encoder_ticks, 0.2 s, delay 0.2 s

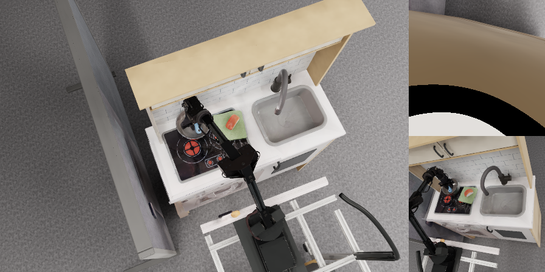R joints 13 35 -15 3 75 -3, 392 92 119, -11 -2 -99, 25 -97 -1, 18. Camera -22 212 1341, 28 -11 -95, -35 -94 0
2193,2451,1873,2085,2904,2014,18

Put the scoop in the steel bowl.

2194,2481,1897,2084,2860,2019,32
